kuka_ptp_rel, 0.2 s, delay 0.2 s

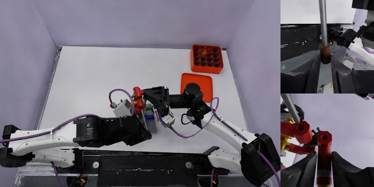R joints 30 68 36 29 -59 -92, 233 -14 284, -1 100 -4, 0 4 100, 24. L joints -81 65 66 -46 -19 -93, 69 -13 256, 42 -60 -68, 15 -69 71, 17. Camera -166 15 965, 51 0 -86, 0 -100 0

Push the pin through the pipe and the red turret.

R: PTP_REL {A1 0.06, A2 0.19, A3 -0.48, A4 0.66, A5 0.05, A6 0.40}
R: GRIP(0.0)
L: PTP_REL {A1 -0.11, A2 -0.05, A3 -0.03, A4 0.03, A5 -0.03, A6 -0.03}
L: GRIP(0.0)
